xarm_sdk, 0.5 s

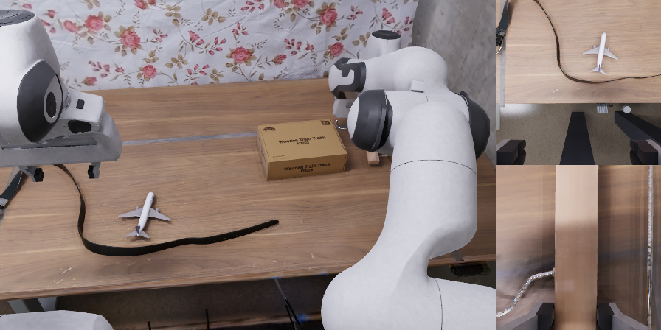R 750 -448 28, 0 -2 -100, -15 -99 2, 28. L 334 243 314, 2 0 -100, -2 -100 0, 78. Camera -263 -1 875, 72 -8 -69, -10 -99 0
right.set_servo_cartesian([750.4, -447.5, 27.9, 179.1, -0.4, -8.7])
right.set_gripper_position(307)
left.set_servo_cartesian([334.2, 243.1, 313.7, 180.0, -1.3, -0.9])
left.set_gripper_position(850)

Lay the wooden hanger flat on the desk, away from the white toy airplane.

right.set_servo_cartesian([753.4, -452.7, 14.0, 180.0, 0.1, -7.7])
right.set_gripper_position(92)
